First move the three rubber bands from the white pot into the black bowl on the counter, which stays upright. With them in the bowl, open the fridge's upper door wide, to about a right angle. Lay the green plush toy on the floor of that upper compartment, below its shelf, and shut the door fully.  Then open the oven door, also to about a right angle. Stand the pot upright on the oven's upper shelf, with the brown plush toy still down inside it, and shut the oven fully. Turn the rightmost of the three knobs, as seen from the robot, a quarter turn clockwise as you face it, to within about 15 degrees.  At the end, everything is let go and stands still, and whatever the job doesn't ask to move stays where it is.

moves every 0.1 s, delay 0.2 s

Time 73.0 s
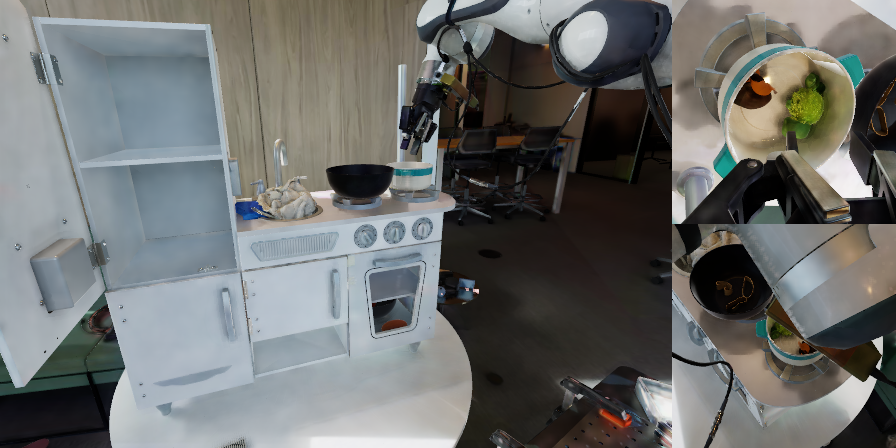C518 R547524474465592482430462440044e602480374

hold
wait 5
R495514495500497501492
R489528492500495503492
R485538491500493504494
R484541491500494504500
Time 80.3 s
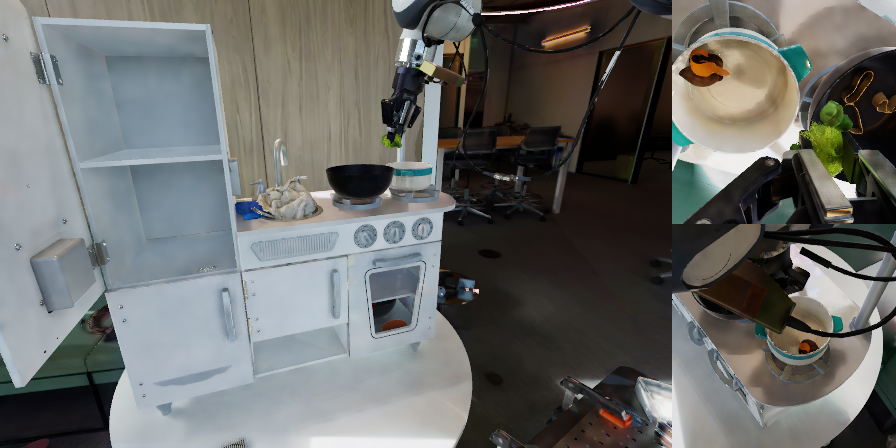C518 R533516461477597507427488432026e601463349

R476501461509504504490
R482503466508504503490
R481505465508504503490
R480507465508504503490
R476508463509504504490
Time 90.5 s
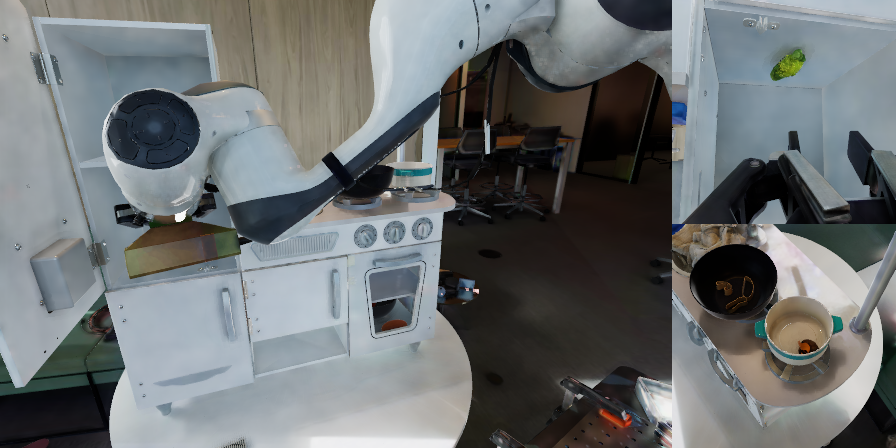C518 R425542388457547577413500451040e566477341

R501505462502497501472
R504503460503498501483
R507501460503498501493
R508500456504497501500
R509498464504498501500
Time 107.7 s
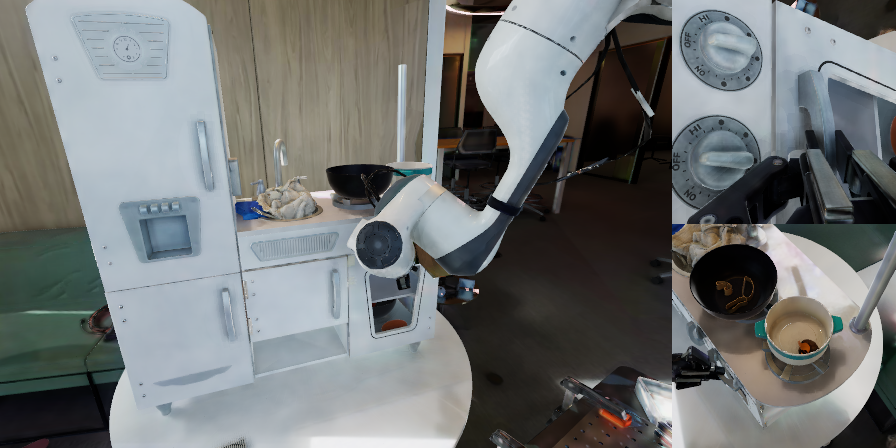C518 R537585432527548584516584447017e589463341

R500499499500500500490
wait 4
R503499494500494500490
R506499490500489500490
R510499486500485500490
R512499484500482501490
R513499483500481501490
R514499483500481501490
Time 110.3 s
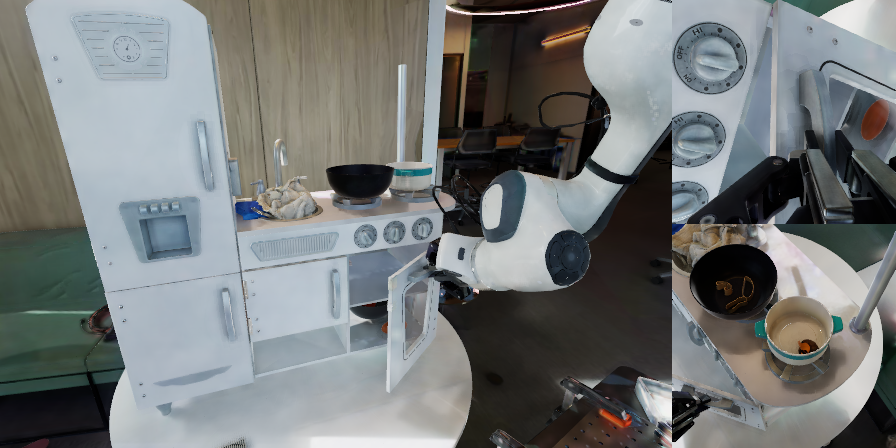C518 R551585420474547584544584467017e609456325

R503499497
R503499498
R503499498
R502499498
R502499498
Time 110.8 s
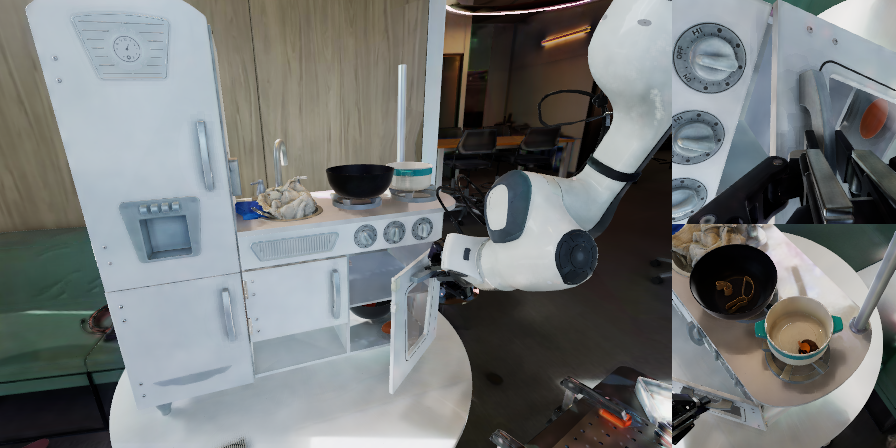C518 R551585420472547584544584468017e609455325

R501499498
R501499498
hold
hold
hold
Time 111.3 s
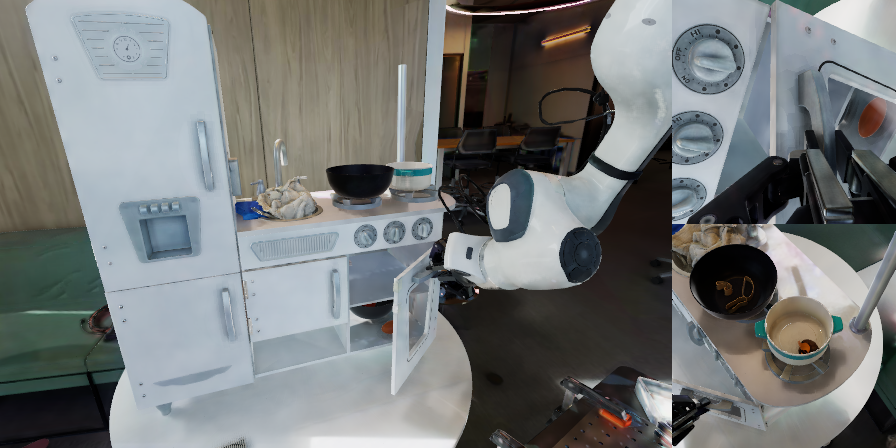C518 R552585419472548583544584467017e610455324

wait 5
R500499499500501501514
R500499499500501501512
R500499499500501501512
hold
R499501502
R498503502
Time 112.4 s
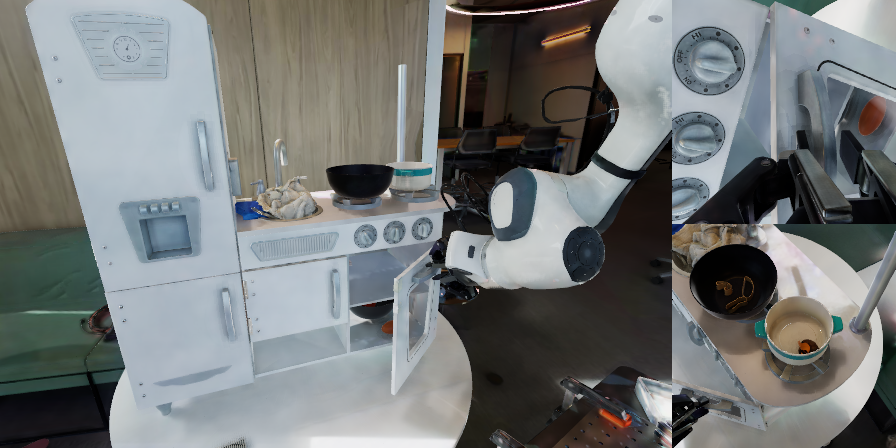C518 R552584419472547583543584467029e610455323

R498503502
R498503502
R498503502
R498503502
R499503503
R501490486500503499500
R504478470500505500500
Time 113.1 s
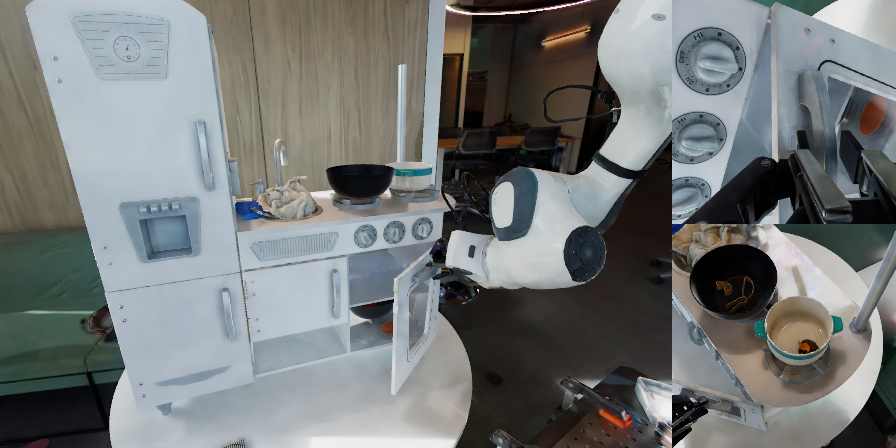C518 R552584418472547583542584466029e611455321

R497468465499512503500
R492460466498517506500
R488457472498520507500
R485460477498521507500
R482467485498522507470
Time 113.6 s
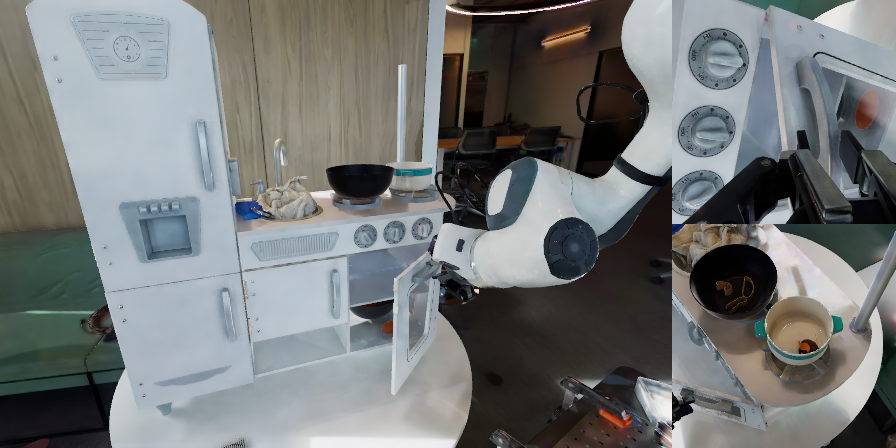C518 R549577410486550586532584456029e614455314

R479472492498523507470
R473481501498524507474
R469488508497525507484
R464497513496525506495
R460504517495525506500
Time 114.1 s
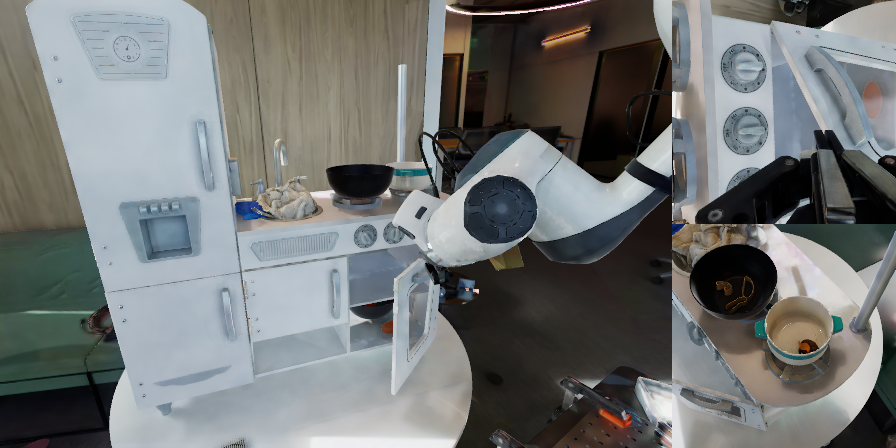C518 R541567405507552585507585447000e614455310

R457507519495525506500
R456508520495526507500
R459517520496526507500
R462525520497526507500
R479536516498519505500
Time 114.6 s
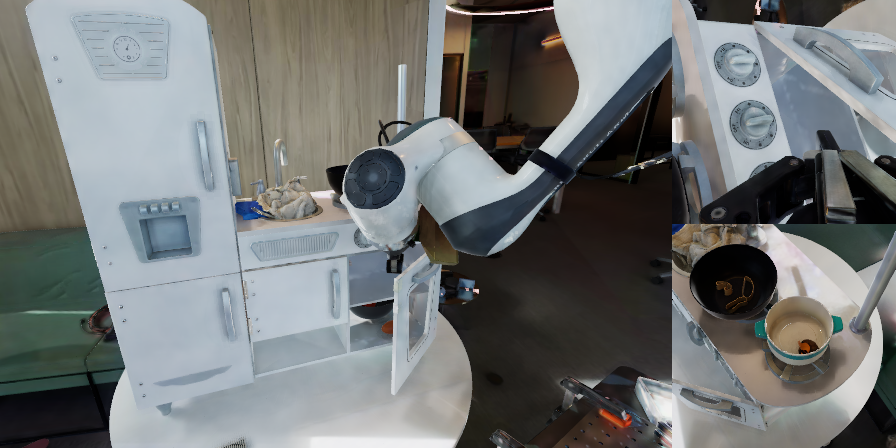C518 R528567409528559576483581443000e600457324

R495543512499512503500
R506538508500506501500
R521521501502504501500
R531506497504502501500
R528495498504500502500
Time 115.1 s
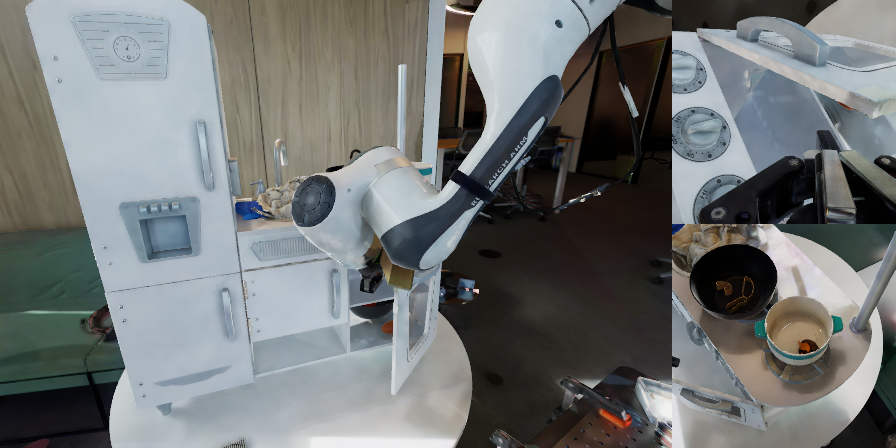C518 R525582409538564567472577443000e589462336

R536490496504499502500
R542487495504499502500
R543487495504499503500
R548488496504499503500
R551489498503499503500
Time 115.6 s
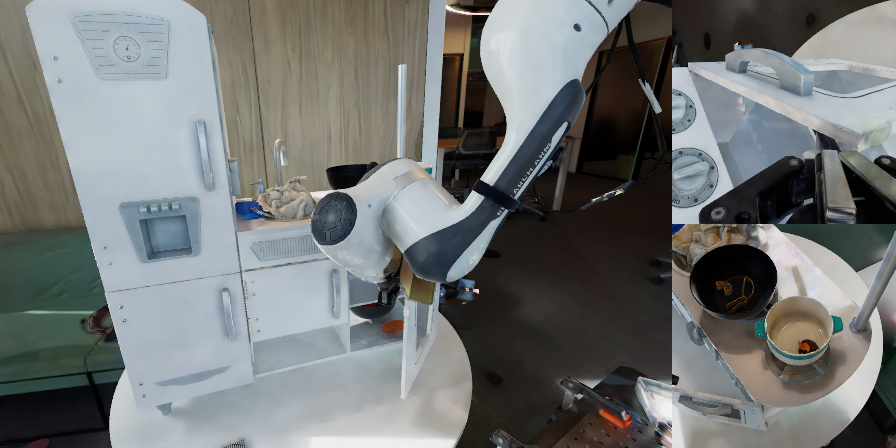C518 R536584405540562567473578444000e592460333

R555489499503498503500
R543489502503498503500
R544489505503498503500
R546489507503498503500
R548490509503498503500
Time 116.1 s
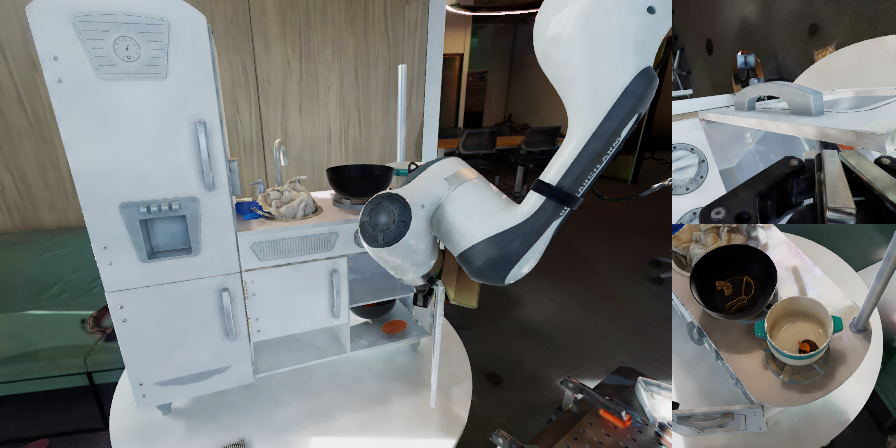C518 R550584403540562567473578444000e600457325

R551491512503499503500
R553491514502498503500
R540491512502498503500
R536491512502498502500
R532491512502498502500
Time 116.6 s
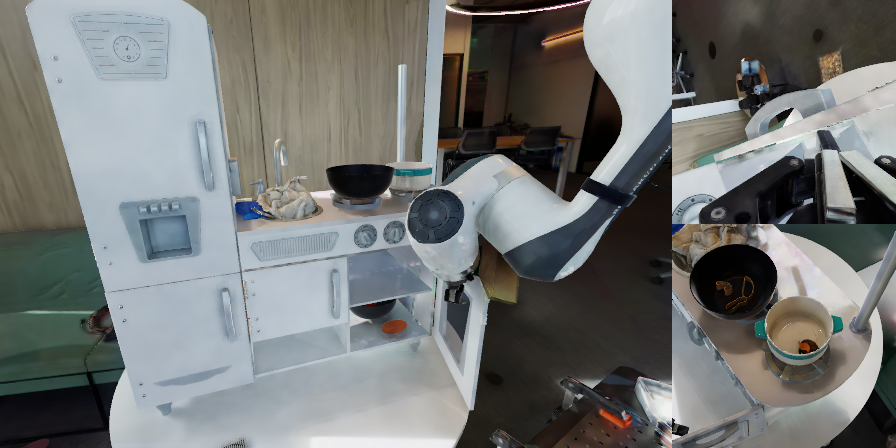C518 R567583406539562568471578445000e608455318

R524492510502498502500
R517493508
R493481510506495499530
R471469513511493497530
R455458517515491496527
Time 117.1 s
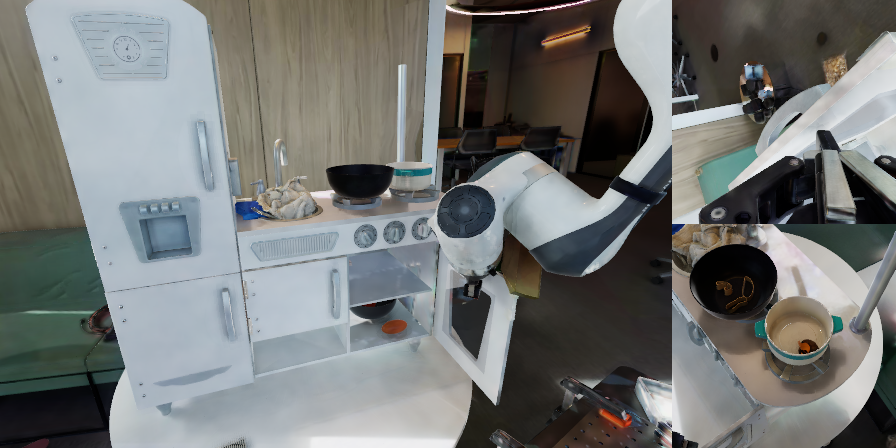C518 R573582408539561569471579446003e612455315

R446451521518491495517
R445449524519492494507
R446451527519493494500
R447452530519493494500
R447453531519493495500
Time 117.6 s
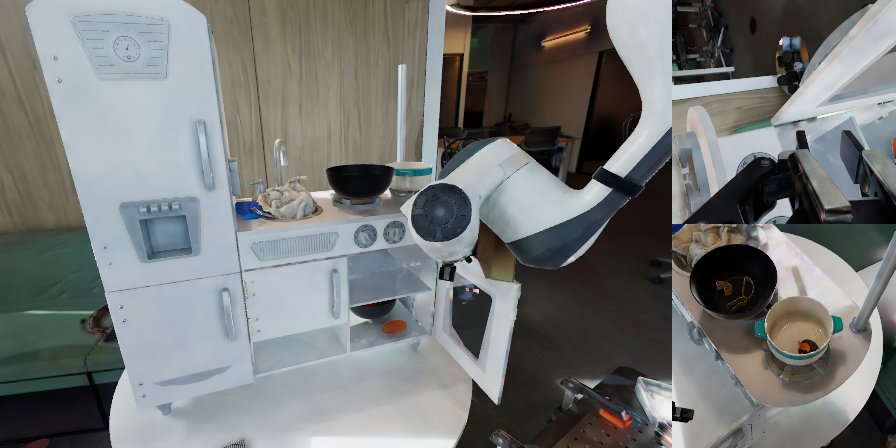C518 R558568413535547581481588457030e610455314

R451453535519493495500
R454452537520492495500
R470453547520492494500
R484454554520492495500
R499456561519493495500
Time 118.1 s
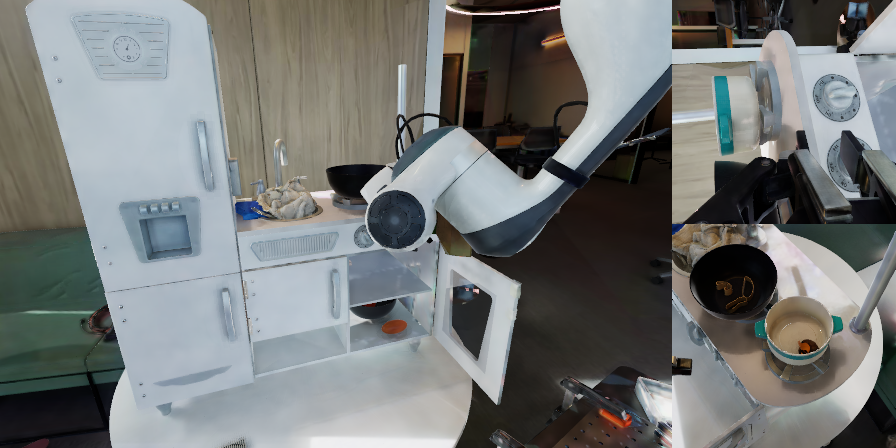C518 R539549424528522593493598479030e603456321

R509457566519494495500
R509469549513496497500
R506482531508497499500
R500490514505498500500
R498493507503498501500
